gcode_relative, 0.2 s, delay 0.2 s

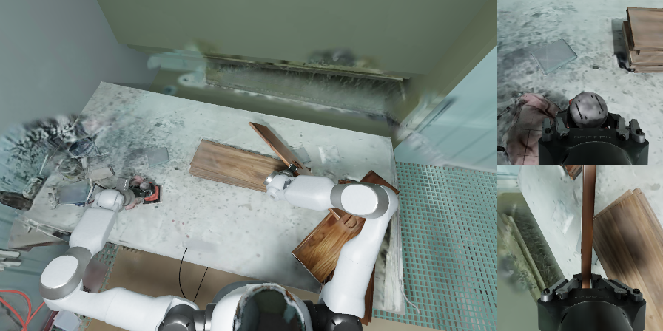R 616 -198 270, 64 -33 -70, -43 60 -68, 15. L 578 523 149, 55 -16 -82, -27 -96 0, 63. Camera 55 40 1355, 47 -2 -88, -3 -100 1

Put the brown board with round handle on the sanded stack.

T1 G91 G1 X15.2 Y51.5 Z-3.9 A-1.0 B-0.8 C9.0 S0.0
T2 G91 G1 X0.0 Y0.0 Z0.0 A0.0 B0.0 C0.0 S22.0
